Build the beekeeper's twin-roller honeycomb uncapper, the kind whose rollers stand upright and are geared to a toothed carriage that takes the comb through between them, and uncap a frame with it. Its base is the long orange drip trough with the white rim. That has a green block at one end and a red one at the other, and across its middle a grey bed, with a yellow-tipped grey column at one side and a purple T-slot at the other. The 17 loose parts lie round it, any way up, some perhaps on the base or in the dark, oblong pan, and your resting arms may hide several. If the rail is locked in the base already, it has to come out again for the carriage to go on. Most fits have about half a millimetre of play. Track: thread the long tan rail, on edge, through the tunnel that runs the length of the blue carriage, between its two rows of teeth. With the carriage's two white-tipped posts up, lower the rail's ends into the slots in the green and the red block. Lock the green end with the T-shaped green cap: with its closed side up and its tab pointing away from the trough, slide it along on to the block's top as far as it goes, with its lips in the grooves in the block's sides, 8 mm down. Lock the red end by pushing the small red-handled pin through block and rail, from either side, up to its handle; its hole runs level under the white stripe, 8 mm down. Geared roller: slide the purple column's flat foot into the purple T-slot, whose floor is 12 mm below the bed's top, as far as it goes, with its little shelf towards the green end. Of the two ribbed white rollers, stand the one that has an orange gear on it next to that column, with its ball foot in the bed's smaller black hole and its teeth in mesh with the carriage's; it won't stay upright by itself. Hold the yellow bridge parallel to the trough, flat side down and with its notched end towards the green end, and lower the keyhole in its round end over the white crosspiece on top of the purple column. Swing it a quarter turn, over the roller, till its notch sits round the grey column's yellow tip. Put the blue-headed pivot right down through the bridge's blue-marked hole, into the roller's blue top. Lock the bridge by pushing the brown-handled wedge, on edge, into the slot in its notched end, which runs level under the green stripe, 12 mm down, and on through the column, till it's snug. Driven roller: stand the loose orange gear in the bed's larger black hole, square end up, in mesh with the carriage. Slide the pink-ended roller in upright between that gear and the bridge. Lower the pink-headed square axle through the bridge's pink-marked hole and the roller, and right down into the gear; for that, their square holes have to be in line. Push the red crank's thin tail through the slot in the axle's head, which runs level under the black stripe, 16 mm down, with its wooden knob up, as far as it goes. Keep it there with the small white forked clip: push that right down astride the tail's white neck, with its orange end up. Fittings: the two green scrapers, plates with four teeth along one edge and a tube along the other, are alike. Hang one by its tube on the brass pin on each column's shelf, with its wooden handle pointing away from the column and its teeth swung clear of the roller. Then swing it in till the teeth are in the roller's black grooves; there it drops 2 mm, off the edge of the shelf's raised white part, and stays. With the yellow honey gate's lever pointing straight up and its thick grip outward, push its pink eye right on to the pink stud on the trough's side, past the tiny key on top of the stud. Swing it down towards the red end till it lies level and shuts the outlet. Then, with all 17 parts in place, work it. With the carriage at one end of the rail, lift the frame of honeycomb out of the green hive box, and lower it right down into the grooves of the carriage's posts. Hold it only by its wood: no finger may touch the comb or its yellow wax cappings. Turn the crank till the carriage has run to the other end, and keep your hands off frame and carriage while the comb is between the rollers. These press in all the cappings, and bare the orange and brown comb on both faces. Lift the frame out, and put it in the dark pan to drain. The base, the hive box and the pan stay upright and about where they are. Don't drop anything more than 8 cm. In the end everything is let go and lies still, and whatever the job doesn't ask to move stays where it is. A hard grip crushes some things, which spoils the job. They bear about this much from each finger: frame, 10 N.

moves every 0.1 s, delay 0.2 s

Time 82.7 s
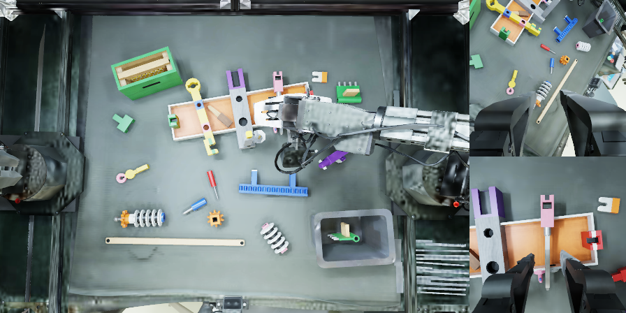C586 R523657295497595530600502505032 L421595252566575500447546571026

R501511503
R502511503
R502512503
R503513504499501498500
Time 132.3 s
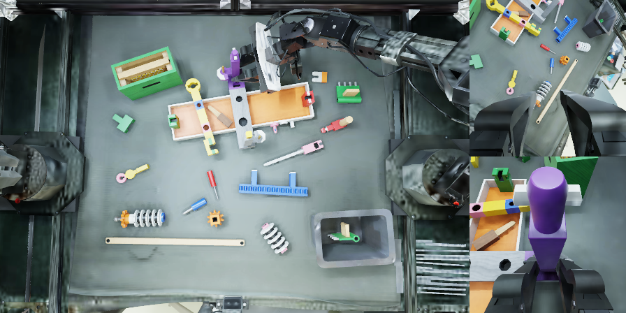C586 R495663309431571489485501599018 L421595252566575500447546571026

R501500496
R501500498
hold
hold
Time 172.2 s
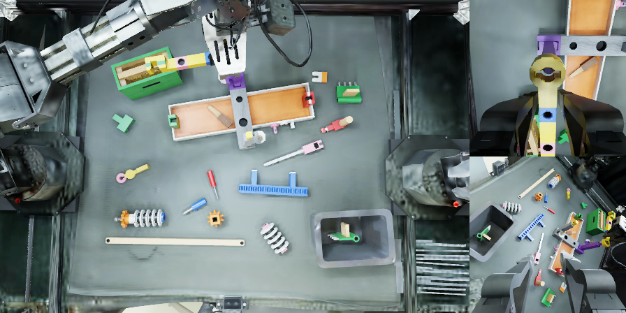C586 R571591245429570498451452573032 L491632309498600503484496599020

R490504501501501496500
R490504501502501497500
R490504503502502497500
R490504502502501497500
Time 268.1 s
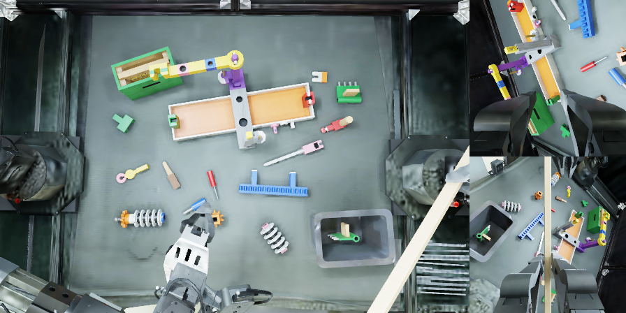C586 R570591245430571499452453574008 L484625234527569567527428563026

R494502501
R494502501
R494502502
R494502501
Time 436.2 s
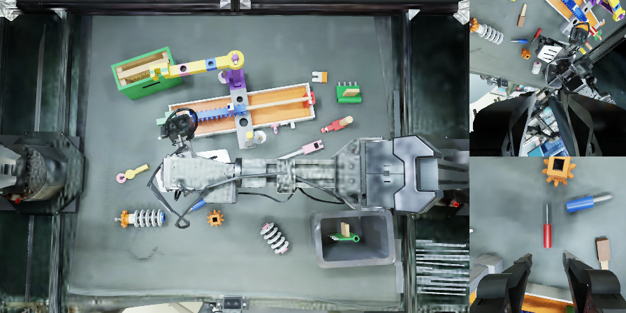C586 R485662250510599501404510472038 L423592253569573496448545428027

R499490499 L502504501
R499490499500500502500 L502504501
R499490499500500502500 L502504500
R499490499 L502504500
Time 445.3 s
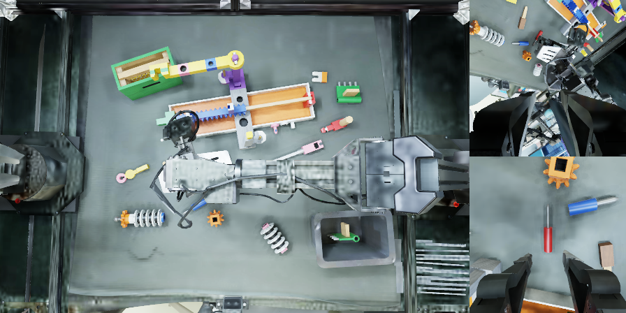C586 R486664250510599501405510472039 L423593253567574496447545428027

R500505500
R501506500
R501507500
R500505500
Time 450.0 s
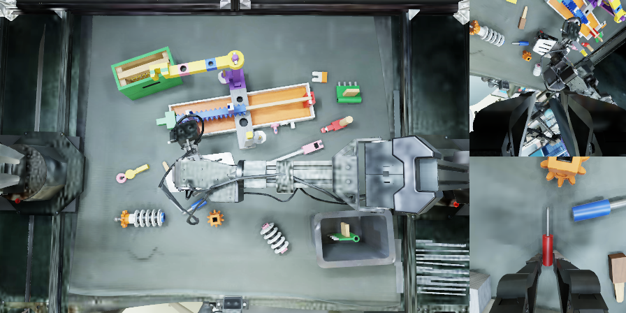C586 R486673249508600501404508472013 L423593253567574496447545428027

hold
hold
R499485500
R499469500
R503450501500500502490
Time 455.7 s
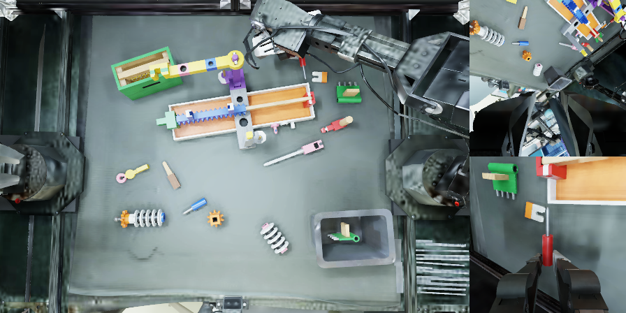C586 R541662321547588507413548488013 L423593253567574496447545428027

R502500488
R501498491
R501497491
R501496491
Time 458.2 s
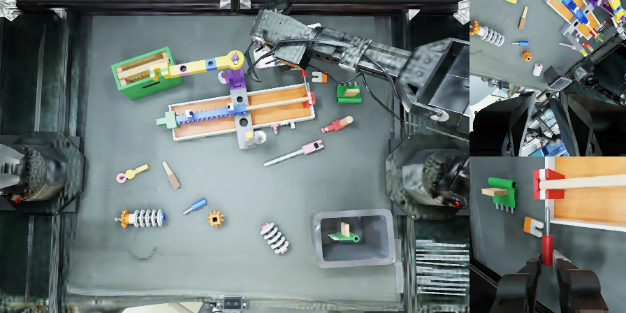C586 R542663316548587507414549487013 L423593253567574496447545428027

R500500496
R500500497
hold
hold
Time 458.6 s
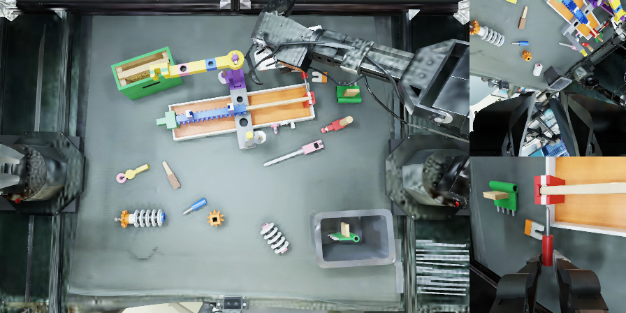C586 R542663315548587507414549487013 L423593253567574496447545428027

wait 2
R501501498
R501501497
R501501497499500500490
R501500496
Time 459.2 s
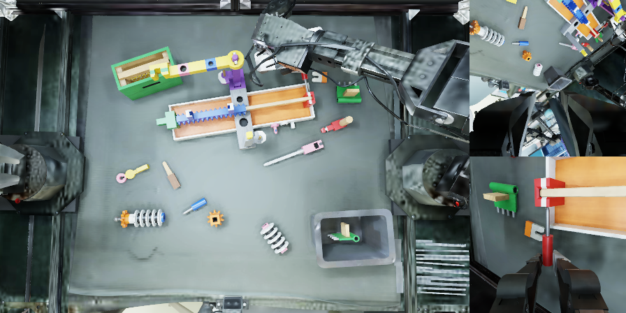C586 R543663314548587507414549487013 L423593253567574496447545428027

R501500498
hold
hold
hold
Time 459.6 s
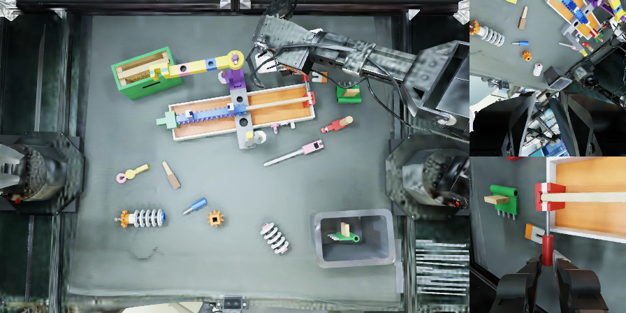C586 R543663313548587506414549487013 L423593253567574496447545428027

R500501498500500499507
R501501496
R501500494
R501500493
R502500493
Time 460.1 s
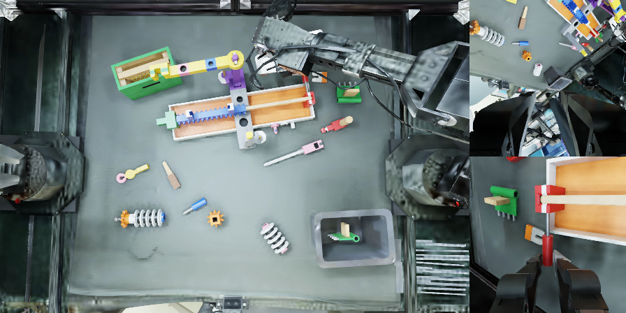C586 R543663312549587506414549487013 L423593253567574496447545428027

R501500494
R501500495
R501500495
R502500494
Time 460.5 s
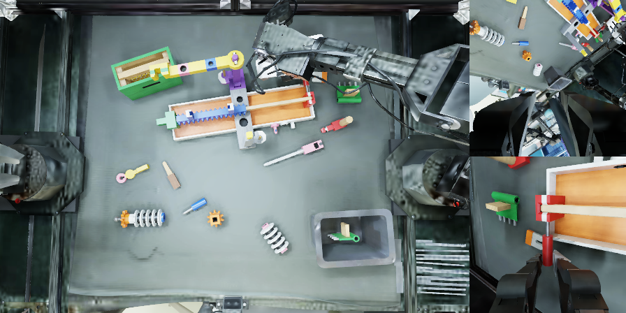C586 R543663310549587506414549487013 L423593253567574496447545428027

R501500494
R501500494
R501500494
R502501494
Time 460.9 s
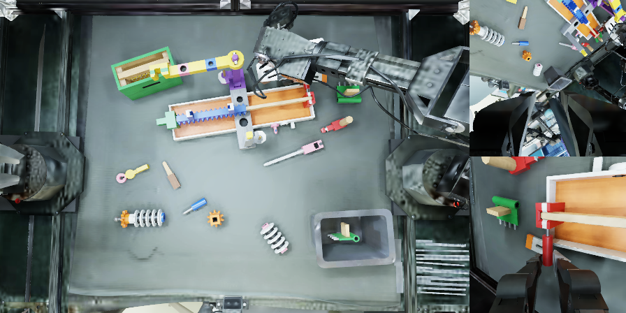C586 R544663308549587506414549487013 L423593253567574496447545428027

R501500495
R501500495
R501500496
R500500497
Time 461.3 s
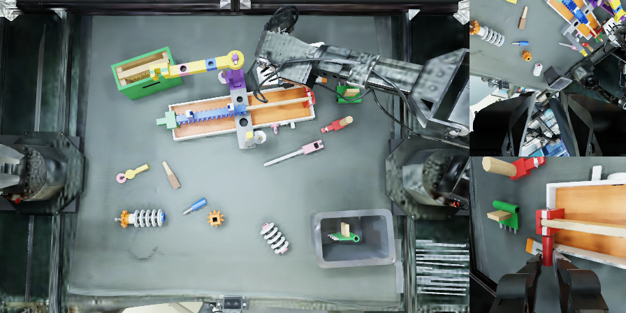C586 R544663306549587506414549487013 L423593253567574496447545428027

hold
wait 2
R501501498
R501501496
R501501496
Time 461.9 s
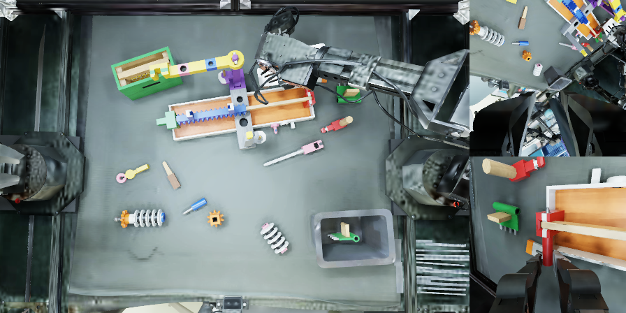C586 R544663306549587506414549487013 L423593253567574496447545428027

R501501496
R501501497
R501501497
R501501497
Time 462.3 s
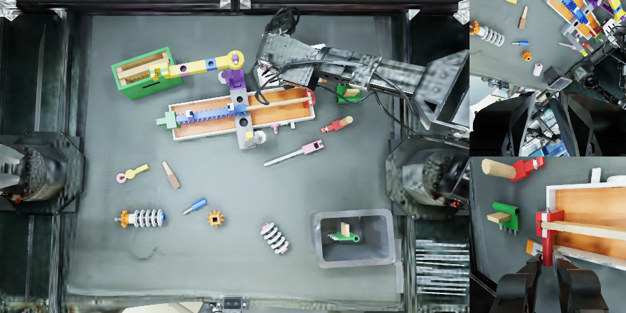C586 R544663305548587507414549487013 L423593253567574496447545428027

R501501497
R501501497
R501501497
R500501497
R500501497
R501501497
R500501497
R500501497
R501501497
R500501497
R500501497
R500501497
R500501497
R500501497
R501501498
R501501498
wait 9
R500500500500500500515
R500500500500500500515
R500500503501500500509
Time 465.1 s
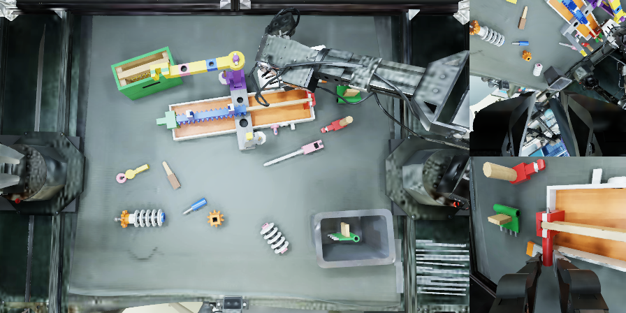C586 R544663304549587506414549487017 L423593253567574496447545428027

R500499506
R501499507
R501500507
R500500507
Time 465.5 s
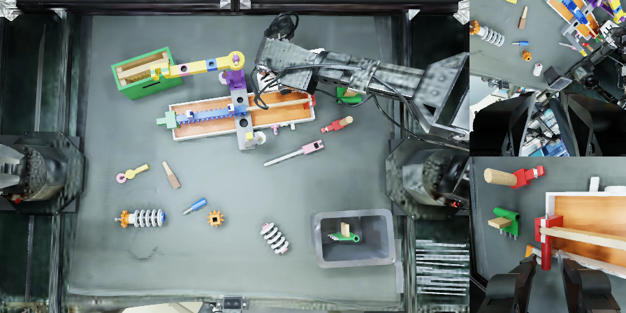C586 R544663303549587506414550486026 L423593253567574496447545428027

R493487506
R485473505
R484458497501501502500
R487450489501501503500
R490449477500501507500
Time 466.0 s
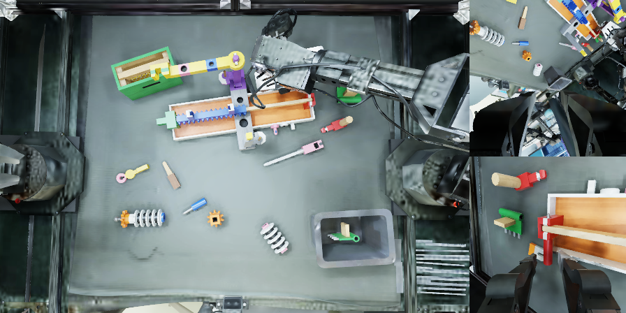C586 R542657301551586505415551486026 L423593253567574496447545428027

R490452466500501509500
R488464464500501510506
R487475466499502510506
R487482469498502509500
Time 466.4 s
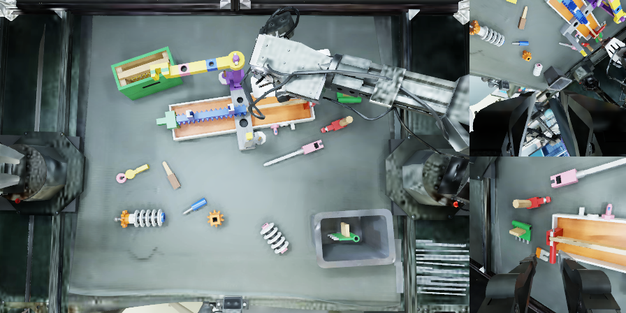C586 R538641289544590503412544485029 L423593253567574496447545428027

R485485471498502509507
R482487470498502509506
R480490470497502509500
R476491471497502510506
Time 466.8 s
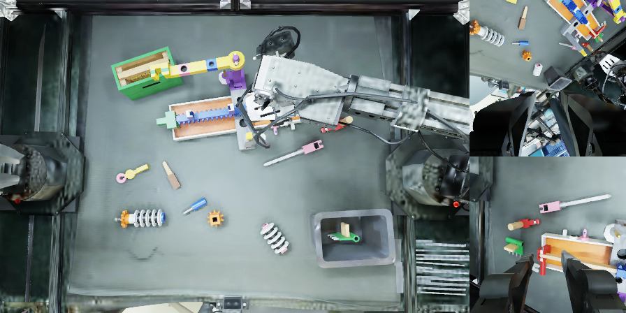C586 R534637276536593498408536485037 L423593253567574496447545428027

R472491473497502511506
R470491473497502511500
R468492474497502510505
R467495474497502510505
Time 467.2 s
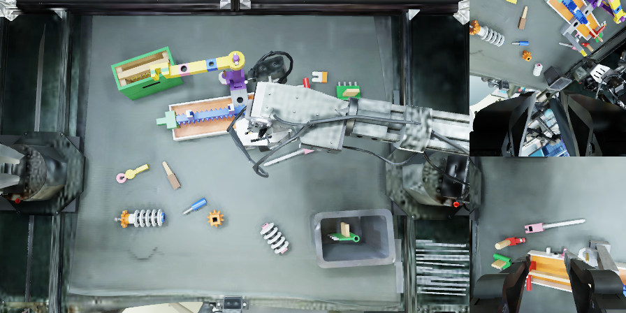C586 R527635263528596492405527484043 L423593253567574496447545428027

R467499474496502509500
R466502475496502508500
R464503475496502508500
R464504475496502508500
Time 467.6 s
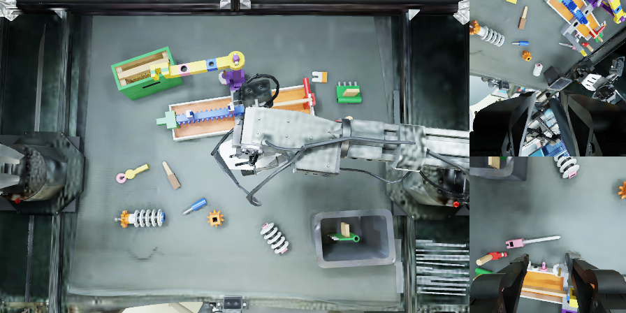C586 R518634252520597487403517484047 L423593253567574496447545428027

R464506476496502508500
R464508476496502507500
R464508476495502507500
R464511478496502507500
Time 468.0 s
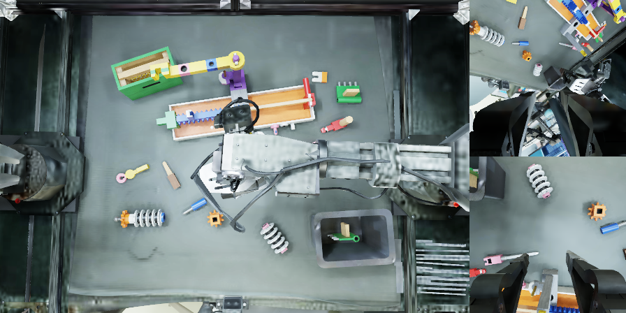C586 R508636241513597481402510484047 L423593253567574496447545428027

R464514479496502507500
R464515480496502506500
R473509489498502505500
R478511494499502504500
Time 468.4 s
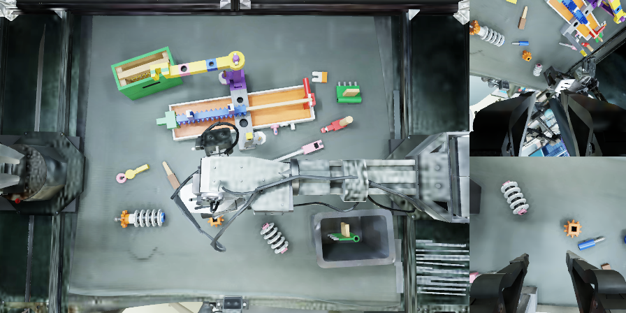C586 R498641231508596475401504485047 L423593253567574496447545428027

R479513496499502504500
R479514497499502504500
R482510498500502504500
R485509500500502503500
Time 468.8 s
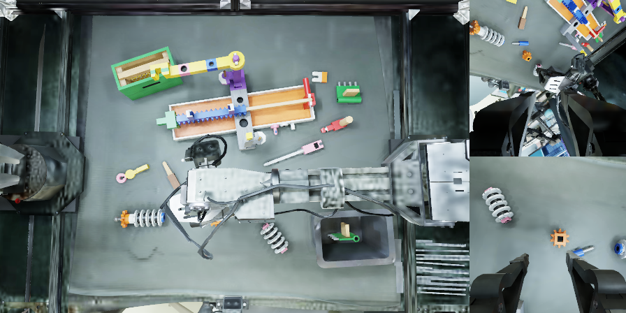C586 R493646228507596473401503485047 L423593253567574496447545428027

R487508502500502503500
R488507503501501503500
R489507503501501503500
R490505504501501503500
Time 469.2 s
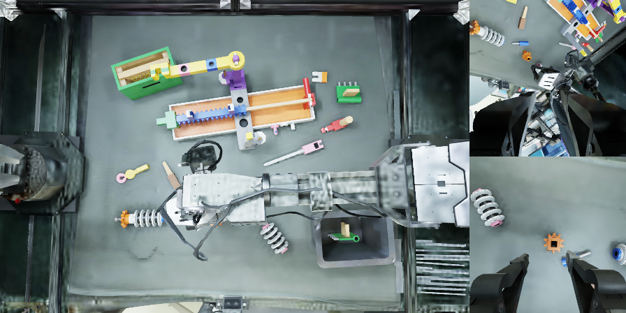C586 R491649226506596472401502485047 L423593253567574496447545428027

R491505504500502503500
R492506505500502503500
R493508505
R495505505
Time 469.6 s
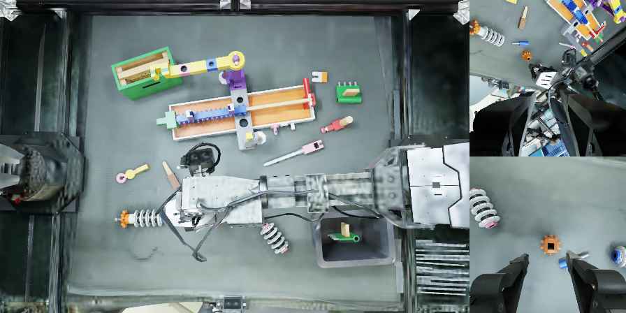C586 R490651225505596472401501486047 L423593253567574496447545428027

R495504505
R495503505
R495502506
R495502506
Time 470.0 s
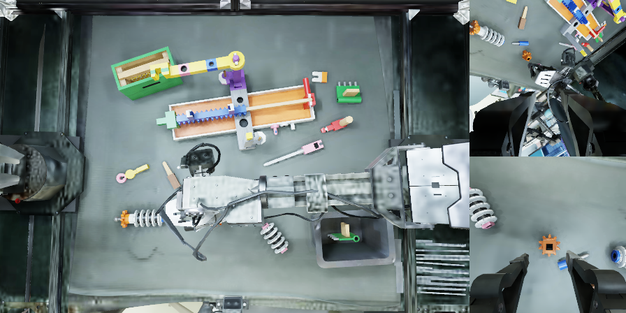C586 R490652225504596472401500486047 L423593253567574496447545428027

R495502505
R495502505
R495502505
R496501505
R497500505
R497499505
R498499503
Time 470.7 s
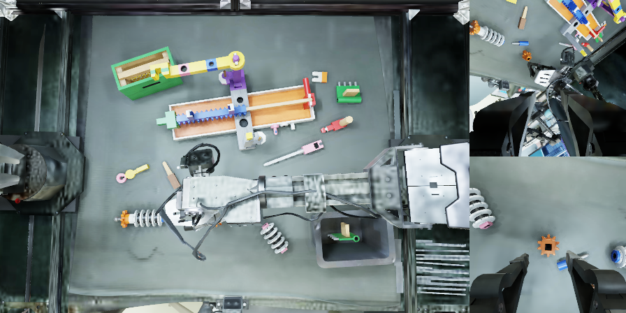C586 R489653225504596472401500486047 L423593253567574496447545428027

R498499503
R498499503
R498499503
R498499503
R498499503
R499499502
R498498501
R499498500
R499498500
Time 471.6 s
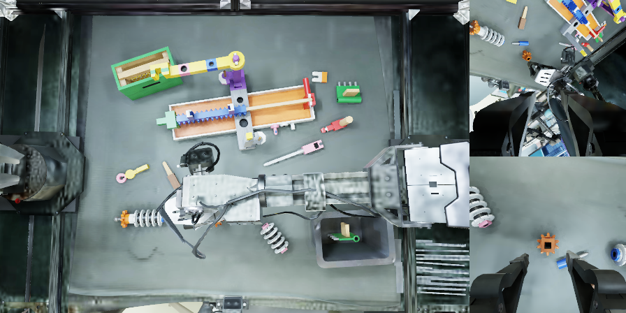C586 R489653226504596472401500487047 L423593253567574496447545428027

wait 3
R499498500
R499502500
R499505499
R500505499
R502508498
R503510497
R504510498
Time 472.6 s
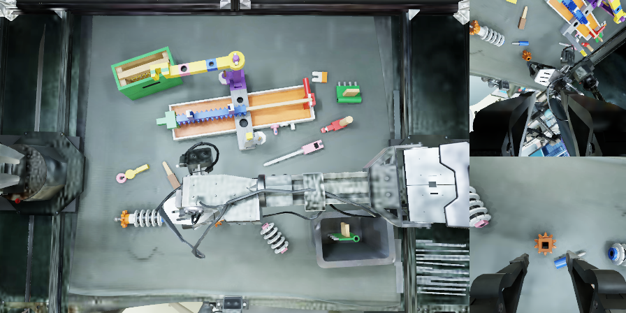C586 R488653226502596472401498487047 L423593253567574496447545428027

R504511498
R504512497
R504511497
R505511497
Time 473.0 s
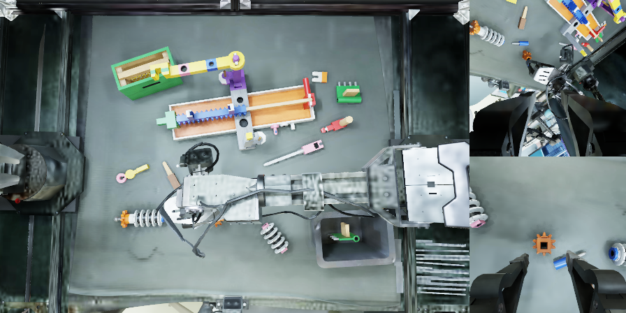C586 R488656226501596472401498488047 L423593253567574496447545428027

R505512496
R505511496
R506511494501498498500
R505512494
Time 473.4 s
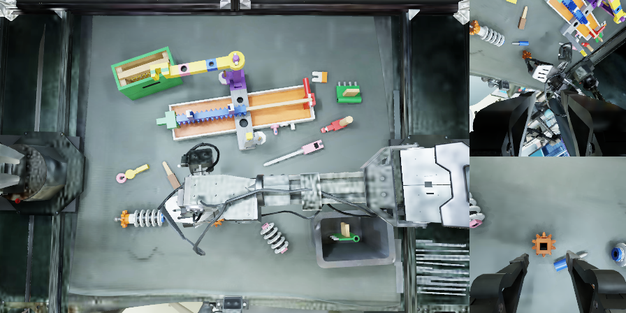C586 R488658226501596473401498489047 L423593253567574496447545428027

R506512493
R506512493
R506512493
R505511494
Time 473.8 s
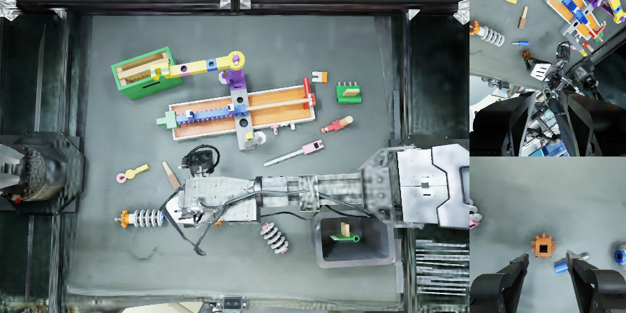C586 R488660225501596473401498488047 L423593253567574496447545428027

R505510494
R506509495
R506509494
R506509494
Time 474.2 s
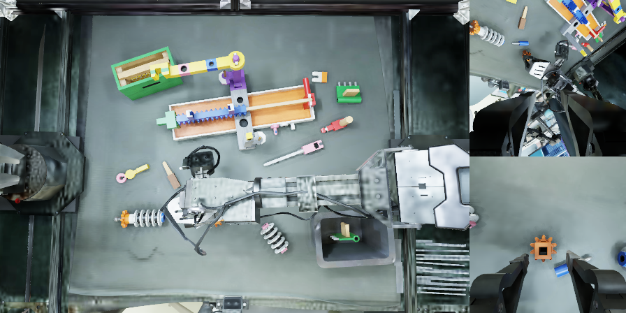C586 R488662225501596473401498488047 L423593253567574496447545428027

R505508494
R506506495
R506505495
R505504495
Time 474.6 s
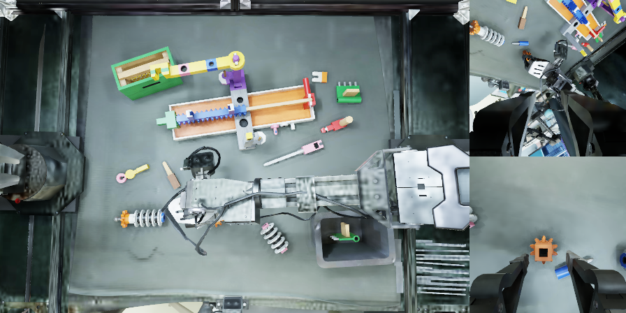C586 R488663224502596473401498488047 L423593253567574496447545428027

R505504495
R505504495
R505504495
R505504495
R505504495
R505504496
R504503498
R502502499
hold
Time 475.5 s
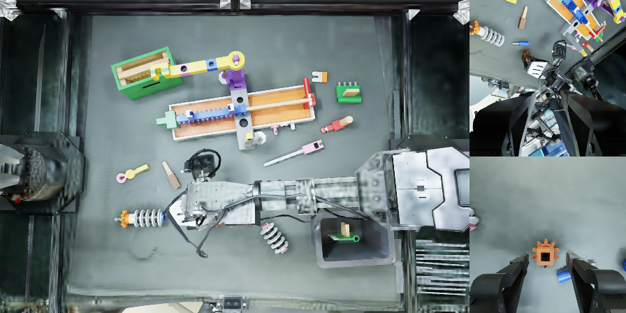C586 R489664223503596473401500487047 L423593253567574496447545428027

hold
hold
R500500500499500500460
R500500500500500500460
R499500500500500500467
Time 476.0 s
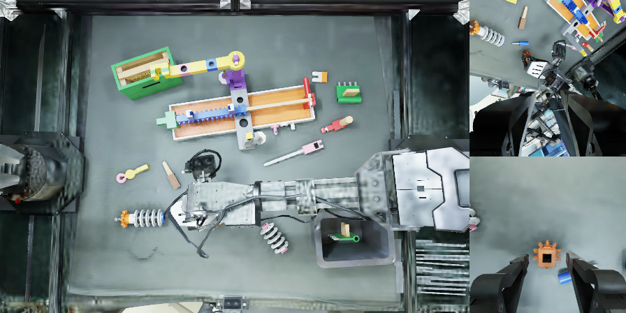C586 R489664223503596473401500487034 L423593253567574496447545428027

R500500500500500500479
R500500500500500500479
R500500500500500500479
hold
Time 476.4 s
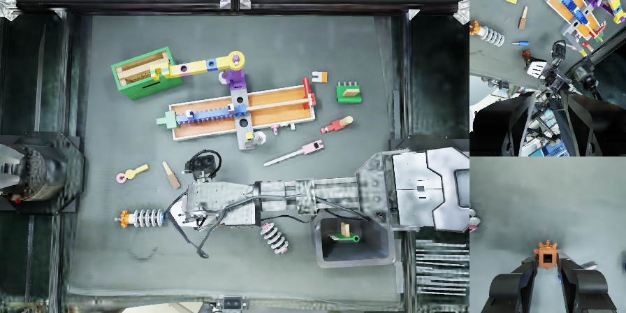C586 R489664223503596473401500487022 L423593253567574496447545428027

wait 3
R500484500
R500468500
R494446504500502503490
R487429506500505508490
R485422515500509511490
R486423524500513512490
